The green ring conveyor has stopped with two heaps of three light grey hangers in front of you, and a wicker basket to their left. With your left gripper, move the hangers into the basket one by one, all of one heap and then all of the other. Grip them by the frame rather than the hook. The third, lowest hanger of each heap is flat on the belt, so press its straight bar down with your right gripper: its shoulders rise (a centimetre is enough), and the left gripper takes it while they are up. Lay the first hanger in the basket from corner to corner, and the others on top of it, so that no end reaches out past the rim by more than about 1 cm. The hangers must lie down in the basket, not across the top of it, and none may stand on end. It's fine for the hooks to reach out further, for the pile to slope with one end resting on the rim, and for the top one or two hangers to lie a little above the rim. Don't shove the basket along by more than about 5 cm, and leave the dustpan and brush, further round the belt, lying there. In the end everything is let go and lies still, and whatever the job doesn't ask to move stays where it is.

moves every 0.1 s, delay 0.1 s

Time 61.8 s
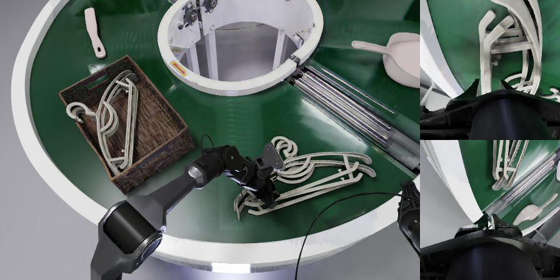C561 R594675300520576562472443578006 L526702319566575499469528591028

hold
hold
hold
hold
hold
hold
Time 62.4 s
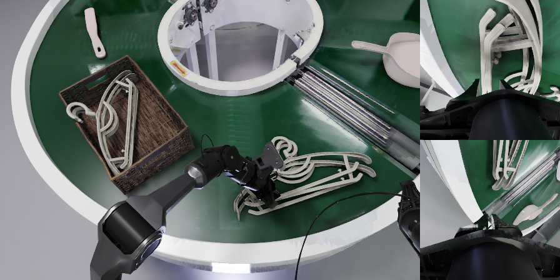C561 R594675300520576562472443578006 L526702319566575500469527591028

hold
L501507498
L503511497
L503515497
L502514497
L501515497
L500516497
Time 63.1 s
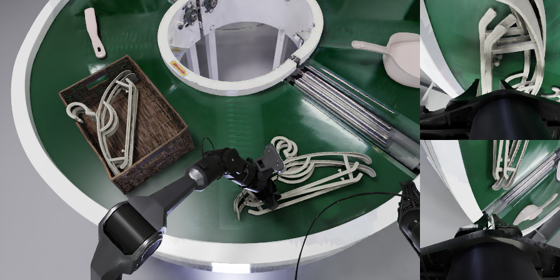C561 R594675300520576562472443578005 L527703318567574501469527591028

L500517497
L501517497
L500515497
L500514496
L499512497
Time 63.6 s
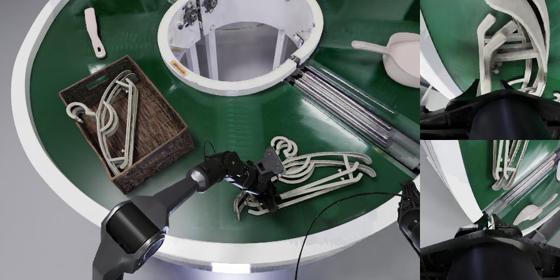C561 R594675300520576562472443578005 L528706318567574501469527591028

L499511497
L499510497
L499509498
L499509498
L499509498
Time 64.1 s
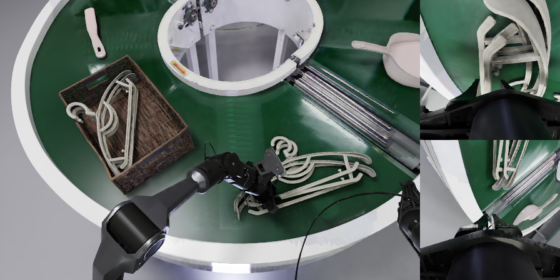C561 R594675300520576562472443578005 L528707318567574501469527591028

L499506498
L500503498
L500502498
L500501499
L499501499
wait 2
L499500500500499501473
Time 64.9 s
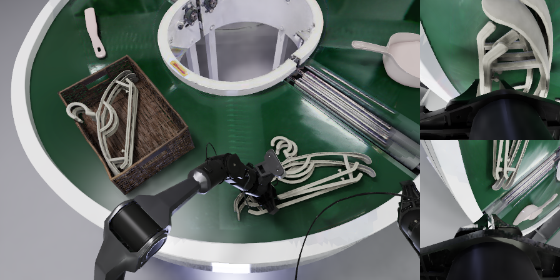C561 R594675300520576562472443578005 L528709317566575500469527591028

L499500500500499501473
L500500500500499500487
L500500500500500500491
L499500500500500500491
L499500500500499500491
L500489500
L500478500
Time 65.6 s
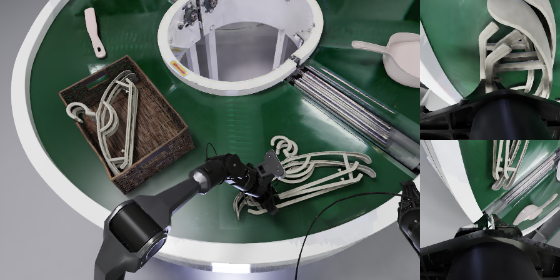C561 R594675300520576562472443578005 L527709317566575500469527591010

L500469500
L501461501
L502467501502502498491
L503478502502501498491
L503487502502501498491
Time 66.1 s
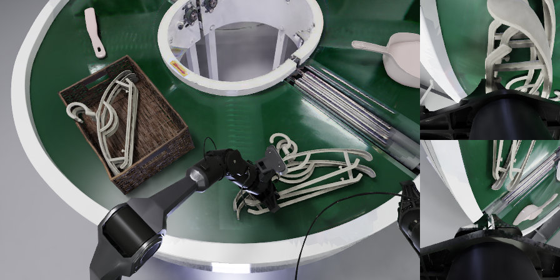C561 R594675300520576562472443578005 L527702316564576499468529590010

L503489503502501498491
L503489503503501498491
L504489503503501498491
L503491503502500498491
L502493502
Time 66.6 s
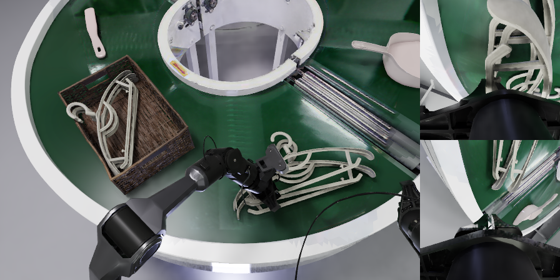C561 R594675300520576562472443578005 L527700316565576499468528591010

L501496501
L501498500
hold
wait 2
L499490500
L498479501501499500491
